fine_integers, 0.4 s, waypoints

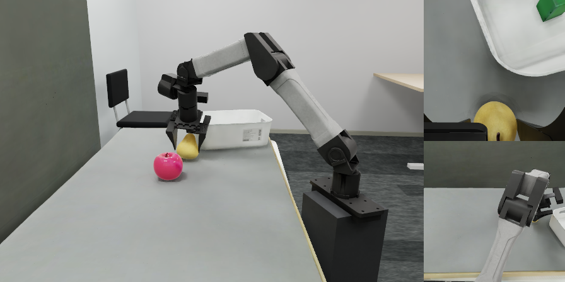R 399 292 38, 39 -13 -91, -45 -89 -7, 74. Camera -662 550 393, 91 -29 -29, -31 -95 0
39931,29217,3839,29494,-7249,6536,7400

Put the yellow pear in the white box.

40101,29501,3843,29588,-7257,6577,7400
